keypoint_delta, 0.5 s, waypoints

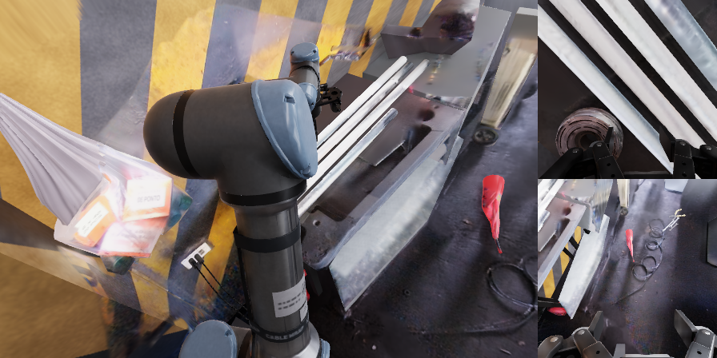R 430 340 102, 25 89 39, 87 -3 -49, 88. L -17 673 708, -6 100 4, 5 4 -100, 61. Camera 736, -19 76 62, 97 24 0

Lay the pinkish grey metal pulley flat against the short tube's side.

R500500500496500502504500498 L446504542492498487537505492
